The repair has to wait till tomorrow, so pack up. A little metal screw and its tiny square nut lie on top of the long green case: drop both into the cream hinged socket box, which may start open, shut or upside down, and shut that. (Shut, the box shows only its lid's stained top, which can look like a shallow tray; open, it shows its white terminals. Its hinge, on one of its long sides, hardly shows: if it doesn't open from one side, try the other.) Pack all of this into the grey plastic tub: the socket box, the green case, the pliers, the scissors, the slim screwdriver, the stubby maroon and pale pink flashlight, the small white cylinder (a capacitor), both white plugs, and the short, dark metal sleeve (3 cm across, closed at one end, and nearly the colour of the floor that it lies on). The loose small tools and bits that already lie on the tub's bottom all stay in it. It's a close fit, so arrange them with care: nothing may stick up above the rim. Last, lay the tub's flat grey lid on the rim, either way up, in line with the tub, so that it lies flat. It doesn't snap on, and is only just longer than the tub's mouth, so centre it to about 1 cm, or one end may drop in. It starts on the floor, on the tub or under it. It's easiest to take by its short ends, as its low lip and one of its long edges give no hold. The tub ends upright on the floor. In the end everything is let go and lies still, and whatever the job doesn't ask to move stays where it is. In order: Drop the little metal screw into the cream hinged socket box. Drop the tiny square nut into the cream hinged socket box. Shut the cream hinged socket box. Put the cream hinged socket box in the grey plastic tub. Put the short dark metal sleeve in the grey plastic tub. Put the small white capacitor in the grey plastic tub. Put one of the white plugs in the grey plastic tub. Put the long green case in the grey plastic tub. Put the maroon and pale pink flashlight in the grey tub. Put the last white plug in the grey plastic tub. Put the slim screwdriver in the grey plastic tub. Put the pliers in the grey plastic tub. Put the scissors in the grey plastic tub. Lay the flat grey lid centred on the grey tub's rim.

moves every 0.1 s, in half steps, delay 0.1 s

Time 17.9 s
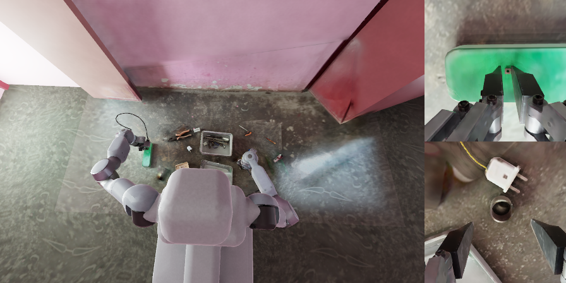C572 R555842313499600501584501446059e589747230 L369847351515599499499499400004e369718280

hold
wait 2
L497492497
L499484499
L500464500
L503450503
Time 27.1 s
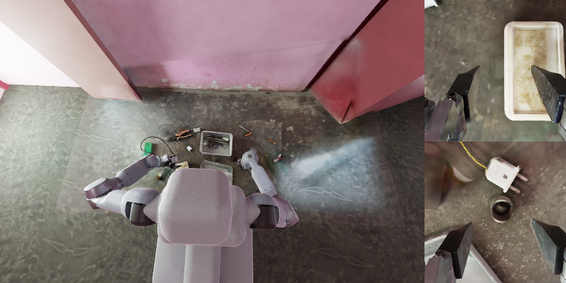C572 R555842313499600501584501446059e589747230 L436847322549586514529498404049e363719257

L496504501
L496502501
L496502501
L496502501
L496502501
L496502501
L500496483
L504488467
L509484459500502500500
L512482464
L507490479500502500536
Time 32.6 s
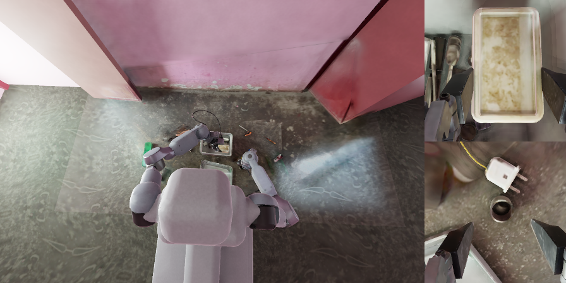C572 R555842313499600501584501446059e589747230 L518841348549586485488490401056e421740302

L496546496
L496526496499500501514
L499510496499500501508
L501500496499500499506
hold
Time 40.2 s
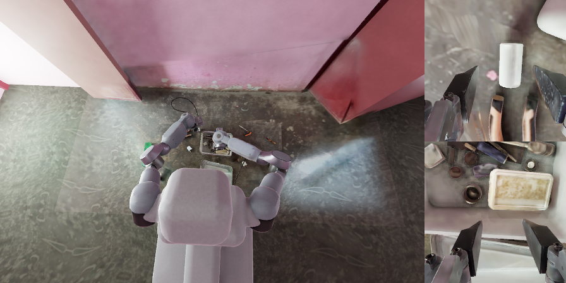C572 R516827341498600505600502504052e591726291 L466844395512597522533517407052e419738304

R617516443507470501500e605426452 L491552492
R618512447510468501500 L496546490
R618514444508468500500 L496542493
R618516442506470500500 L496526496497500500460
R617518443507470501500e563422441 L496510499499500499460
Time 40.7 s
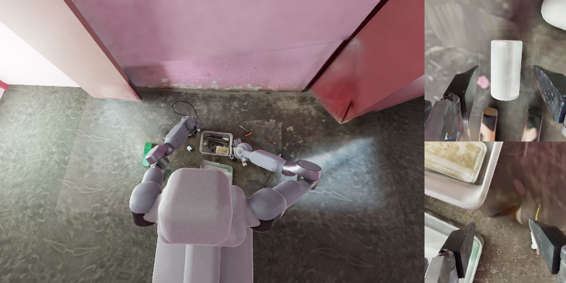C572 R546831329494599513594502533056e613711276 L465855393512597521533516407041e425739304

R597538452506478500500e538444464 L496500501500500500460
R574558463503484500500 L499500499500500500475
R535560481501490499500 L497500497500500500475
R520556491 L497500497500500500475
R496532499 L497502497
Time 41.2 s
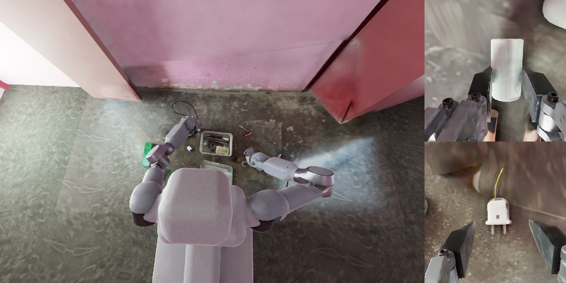C572 R562843322492599515589500545056e620704270 L465855394512597521533516407025e425739304

R500512500
hold
hold
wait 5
L500474500
L500448500
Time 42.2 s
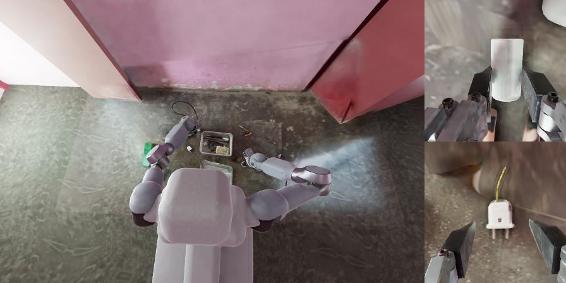C572 R562845322492599515589500545056e619706271 L464853393512597520533516407025e422738304

L506410506
L511386505
L521378490499508499490
L531378471494512497490
L548424433484522496490
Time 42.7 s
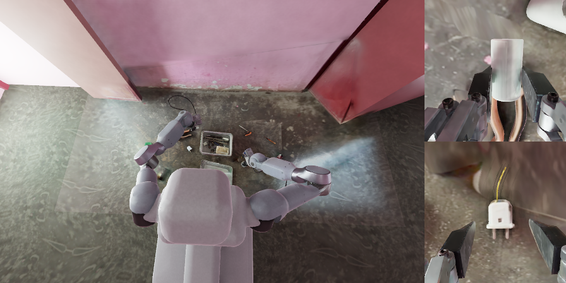C572 R562845322492599515589500545056e619706271 L464828390510598517528514405025e411736302

L569470391472526489490
L558498380470532496490
L553504385472532498490e510500504
L555504386472532498490e516500507
L558504386472532498490
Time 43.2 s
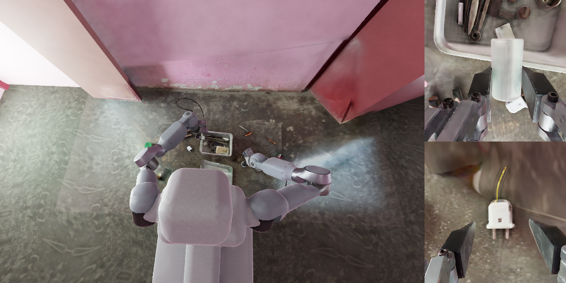C572 R562845322492599515589500545056e619706271 L479826360516598486504485401025e412738301

L541530420480524497490
L528554454487514499490
L505580477493504502490e530504507
L501588490e530502507
L489578500
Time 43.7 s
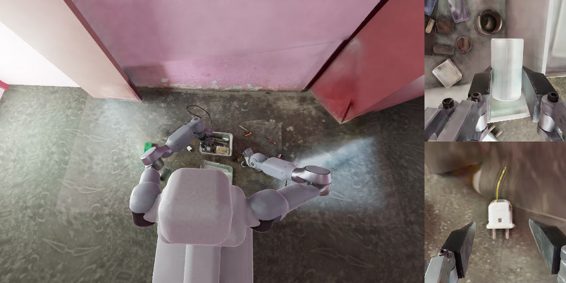C572 R562845322492599515589500545056e619706271 L486840347515595474491475404025e419739302

L494564500
L499550499
L497542497
L500522500500498500514
L501506499500498500510e502494507
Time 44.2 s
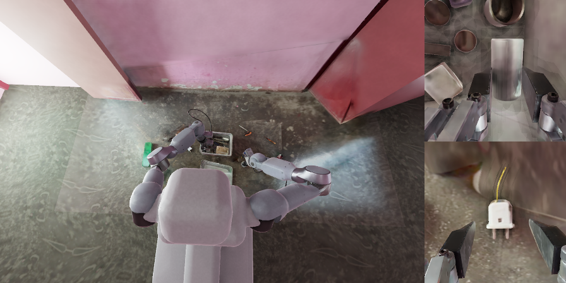C572 R562845322492599515589500545056e619706271 L485852347515595474491475404026e425740302

L501500501500500500508e497492509
L494500506
L499498504
L501498504
L503498503
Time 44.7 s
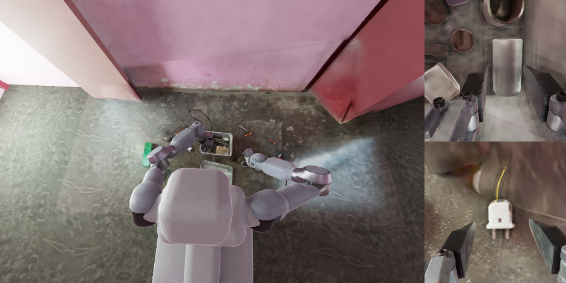C572 R562845322492599515589500545056e619706271 L485852347515595474491475404034e425740303

hold
hold
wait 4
L500472500
L500442500
L499400504
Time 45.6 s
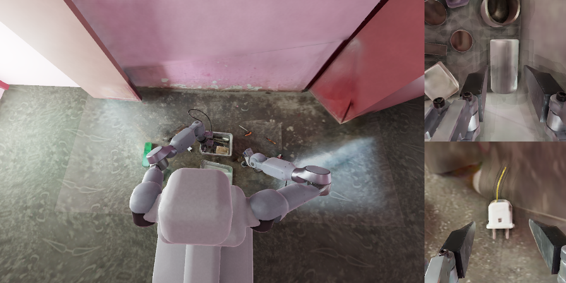C572 R562845322492599515589500545056e619706271 L485847347514595473492474404034e420739302

L501374504
Re499486516 L458394503507482498540
Re499484518 L414424500511464500540e400526414
L371470489511452500538e442584338
L381492479510444493520
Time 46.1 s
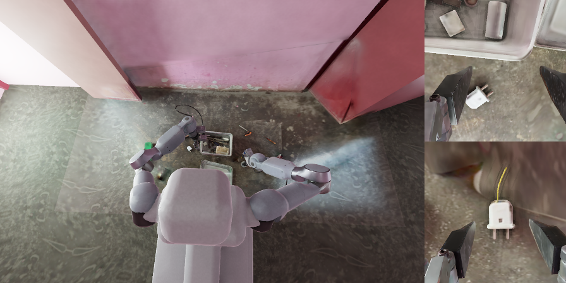C572 R562845322492599515589500545056e618704273 L468825349517597484513481403075e404741289

L367506477508440494509
L357506484510440498500
Re499486518 L358504485510440501500
Re497484520 L361504485508440500500
R501524499500504500500 L358504485508440500500
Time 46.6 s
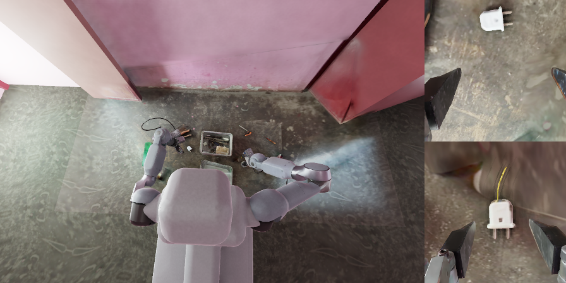C572 R562845322492599515589500545056e617705275 L432828345522598504560490421084e407755254

R501548496500508500500 L353504488510440501500
R501558493 L353506488513442501500
R503554497 L353506488513442501500
R504530499500500500460 L350508485510442501500
R507510498500500500460 L351508487510440501500
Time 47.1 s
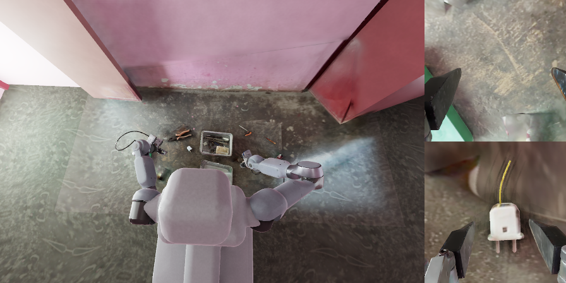C572 R561856321492599515591501542045e614709278 L396829343514596524592497460084e419759243

R504502501500500500460 L361508488510444501500
R504500501500500500470 L374506489511450500500
R504500501500500500470 L402504492508462500500
R504500501500500500470 L429504493504472499500
L466502498501484499500
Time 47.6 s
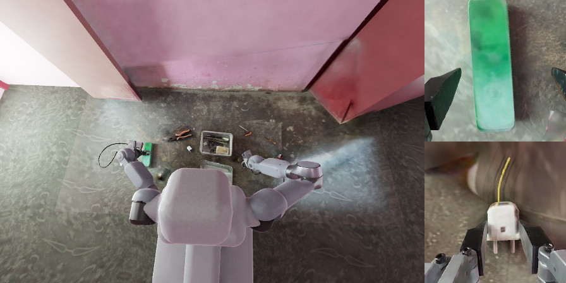C572 R561856321492599515591501542032e614710278 L368831341502594534600499497084e427761248

L487500499
hold
hold
L497500497
hold
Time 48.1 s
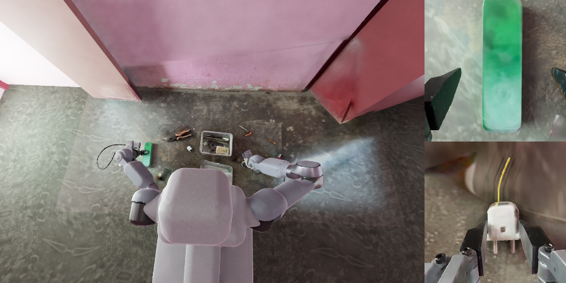C572 R562856322492599515591501542032e615707277 L367831341501594534600499500084e429761251

hold
R499474499
R499446499
R496408501
R492382506
R466376520503490503490
R442382531503480503490
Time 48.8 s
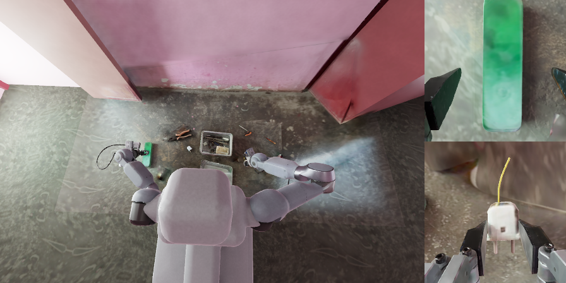C572 R562834321493599514590500544032e619699276 L367831341501594534600499500084e429761251

R403430551503464503490
R381476565503452503490
R372498568501448501490e428510623
R384504568500448500490e416494630
R389506571501448499490
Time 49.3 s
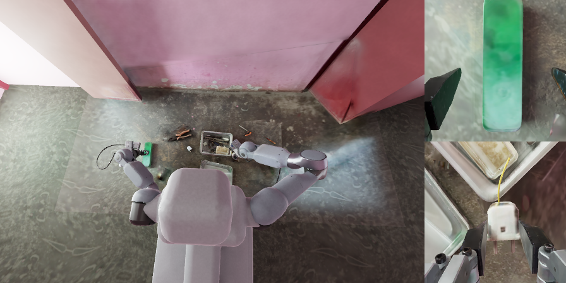C572 R532826335485598510565502576032e608697293 L367831341501594534600499500084e429761251

R391506572503450497490
R389508568501450499490e379478608
R387506571501448499490e364470603
R403512571503452497490
R411518566503458497490
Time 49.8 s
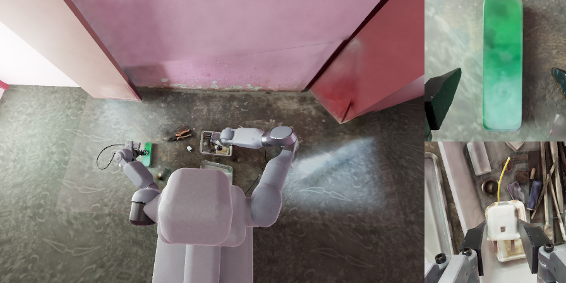C572 R502828351482598502523502597032e580695318 L367831341501594534600499500084e429761251

R451552542503476497490
R485578524503492497490
R511586500e460552495
R503572497
R500554500
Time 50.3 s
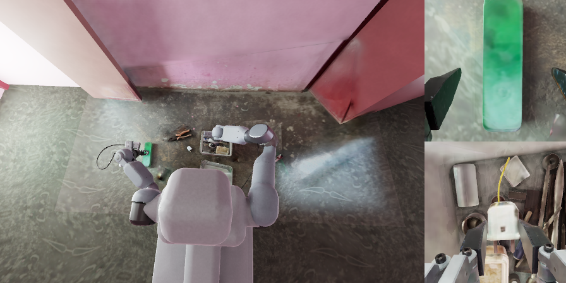C572 R495844356483599502512500599032e562702323 L367831341501594534600499500084e429761251

R503542497
R501522499500500500514
R500508497500500500510
R499502499500498500507
hold
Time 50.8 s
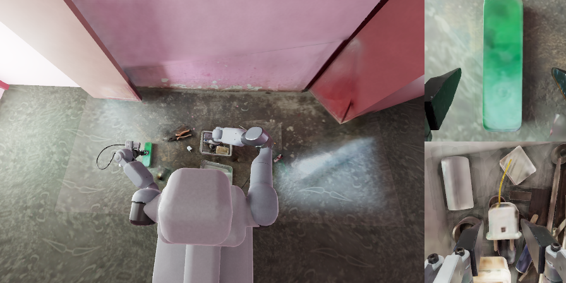C572 R496849356483599502512500599040e559707322 L367831341501594534600499500084e429761251

R497500497
R497500497
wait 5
R499472499
R500446500
R500406506
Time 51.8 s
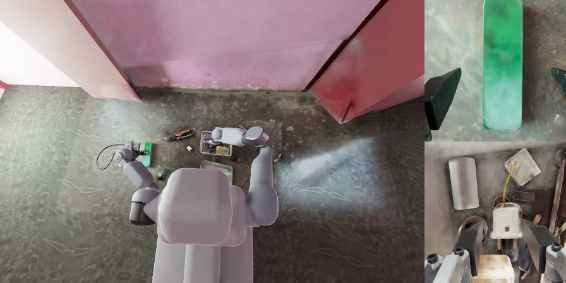C572 R496845355484599501511501599040e562702322 L367831341501594534600499500084e429761251

R500382506
R527386498501496501500
R559402491501490499500 Le514500511
R606456480503486491518 Le516500512
R626498477503482489518 L506500506
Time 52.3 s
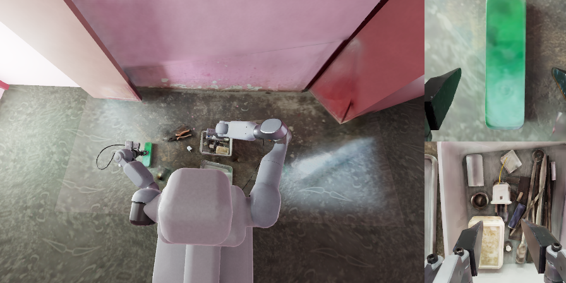C572 R507822355485599502505498600045e575685322 L366831341501594534600499500084e429761251

R640520468500482489513e545462482
R640520474501482490500
R642518474503482489500
R641520472501484487500
R638520472500484489500 L500518500517502500500
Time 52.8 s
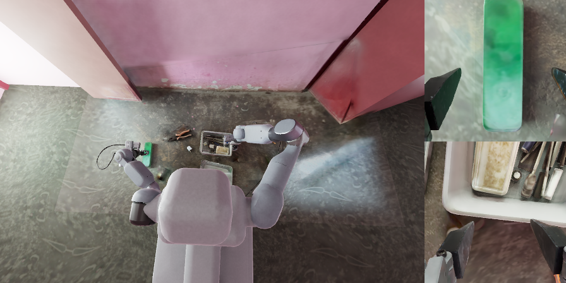C572 R541827348494600502487497599058e588677317 L366831341501594534600499500084e432761251

R638520475501482490500 L499536499534502499500e546504478
R641520475503482489500e555496461 L498560482538498498500
R641518475503484489500e555500458 L495566482544498498500
R637520474501486490500 L498568482527498498500e494500458
R640520474501484490500 L500572477507498498500e473500462
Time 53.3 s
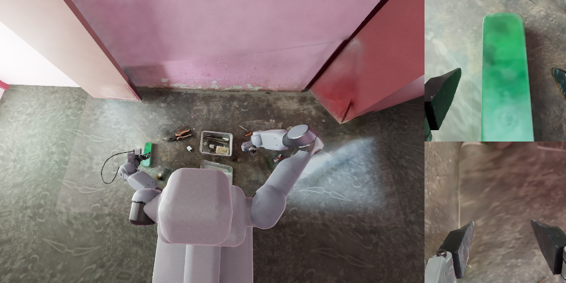C572 R575832341503600503469498595058e599675309 L366842342501577564600499500084e438761247

R641518478503484489500 L503560489
R642518477503484489500 L504554493
R641520475503484489500e538514461 L503532497499500499460
R644520472503484489500e539518460 L500508503500500500460e474498478
R631520474501486490500 L497498503500500500460e471496469
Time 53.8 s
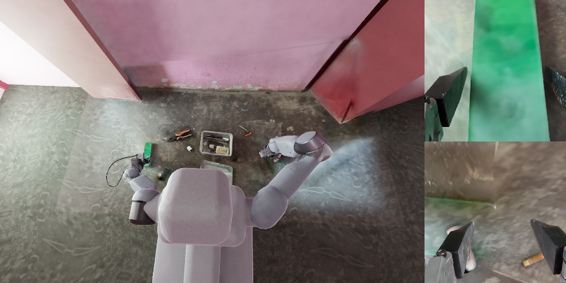C572 R610837335510599507453499588058e606676302 L366852342501576565600499499058e434761243

R620516480501486490500 L500504492497502500460
R593512484501490493500 L500502497499502501460
R572508486501494493500 L500502497499500501460
R538504495 Le484496479
R516502498e508504489 Le483496480
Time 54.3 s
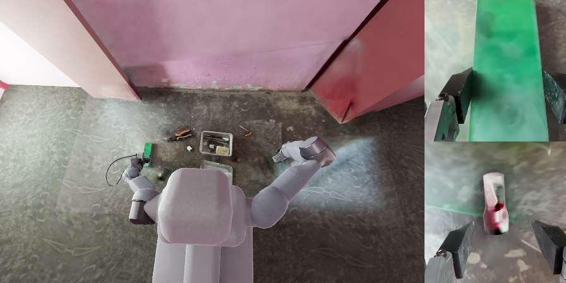C572 R630840331516598509445501584058e610679298 L366852341501576565600499500057e431761240

R504500499e508502489 L500502497
hold
hold
hold
L511478500500504500490
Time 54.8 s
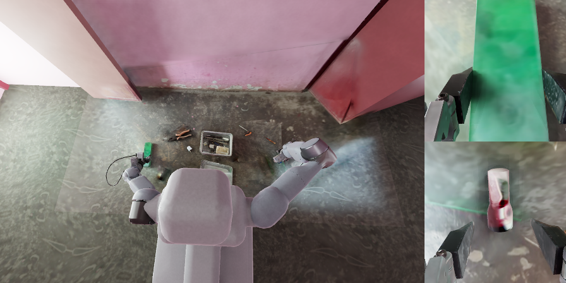C572 R630840331516598509445501584058e610680297 L366852341502577564600499499057e429760237

L523454502501508501490
L563444519507522504490
L598448531509534506490e479488438
L626456533509542506490e464484431
L633462526507548507490
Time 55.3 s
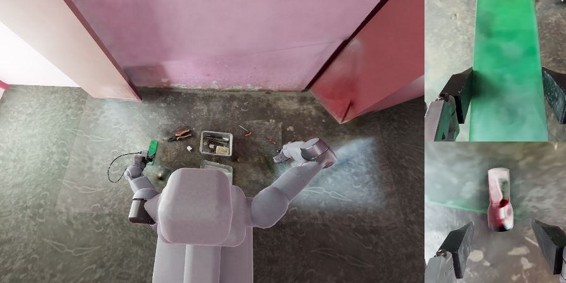C572 R630840331516598509445501584058e611680297 L384842344513575565597502478057e428759229

L638462530509546506490
L635460533510546507490e454486472
L636458535511546505490e436484480
L638464528507548507490
L643462530509546506490
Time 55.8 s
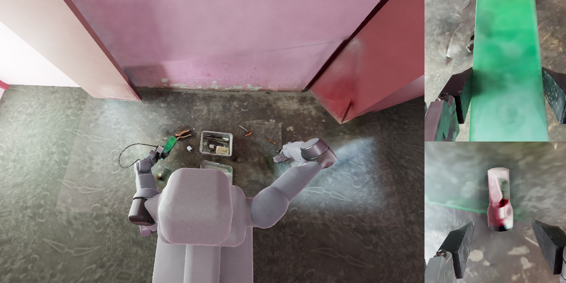C572 R630840331516598509445501584058e611680297 L418835350535573559580510441057e418756224

L641456536510546504490e454496528
L639454535510544504490e445494539
L636458532510546507490
L643458533510546504490
L641456536510546504490
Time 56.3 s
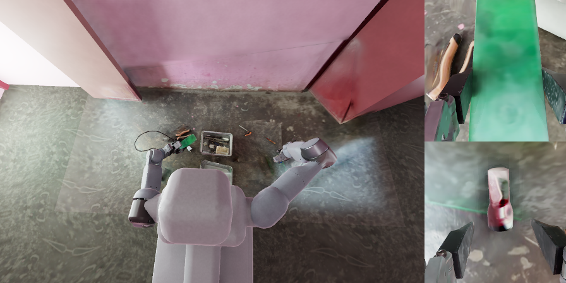C572 R630840331516598509445501584058e611680297 L452826357552571546550518415057e410756234

L638458533510546504490e482502588
L638460530510546504490e487500596
L636462529509546506490
L639460529507544504490
L639462532509544503490
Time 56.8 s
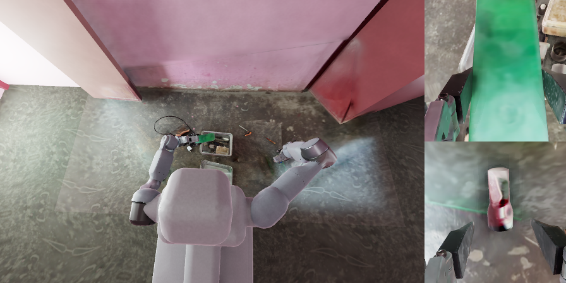C572 R630840331516598509445501584058e611680297 L485818364564572527512526404057e411756257

L639468532510546504490e533482624
L597520521506532503490e523482594
L554572513503518503490
L516604498497506503490
L507596496
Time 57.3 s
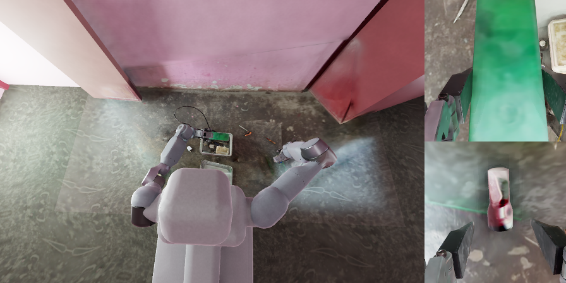C572 R630840331516598509445501584058e611680297 L506826369567573515488531406057e418754276

L501580499e506492523
L501570499e502490527
L499552501
L500540500
L506516500501500499514
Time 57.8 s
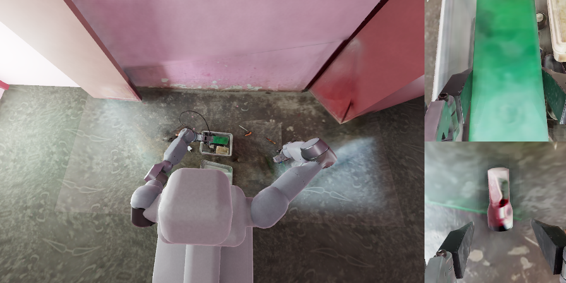C572 R630840331516598509445501584058e611680297 L506843368567573515488530405057e421753280

L504502501501500499510
L503496503501500499508
L504496501
L504496501
L504496501
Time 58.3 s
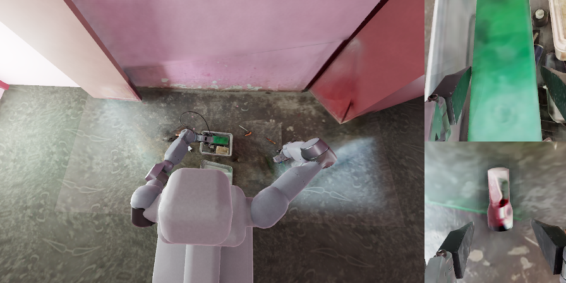C572 R630840331516598509445501584058e611680297 L506844368567573515489530405066e422753281

L503496500
hold
hold
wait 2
L500476500
L500450500
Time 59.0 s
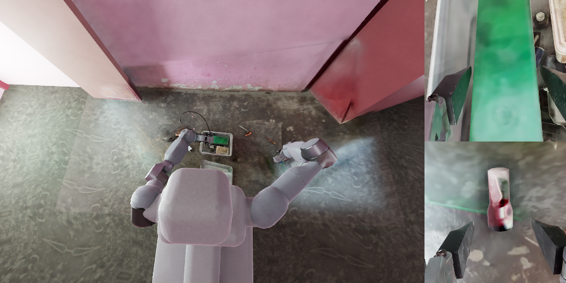C572 R630840331516598509445501584058e611680297 L506842368567573515489530405066e420752281

L476430496499510504500
L452424489499520510500e439476516
R499520499 L411444489499530521489e430462535
R496540496 L391466478498542528489
R496550493 L381476476496546527492
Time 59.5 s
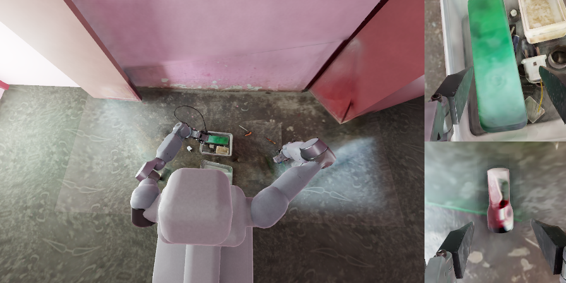C572 R630844331516598509445501584058e609683297 L490829363558582498465523409057e408747285

R500552497 L378478476496544527500
R500548500 L375482476496542530500
R500544500 L375482474495544531500e450440546
R500526500499500501460 L386504476496542527500e461442546
R500510500499500501460 L387530479496540527500
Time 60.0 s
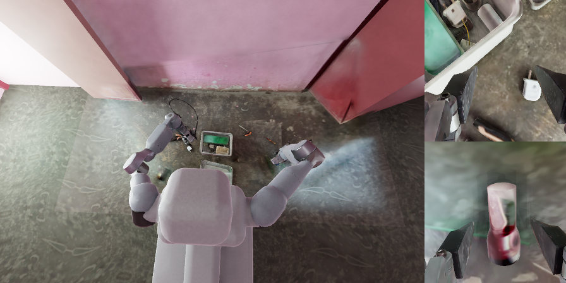C572 R630854330515598509445501584047e606693299 L459825356531592477428507431055e399737294

R500502503501500501460 L430570483495522517500
R497502500500500500469 L475592498499506507500
R497502500500500500469 L497580494e526496525
R497500500500500500469 L496560493e517488525
L486528503
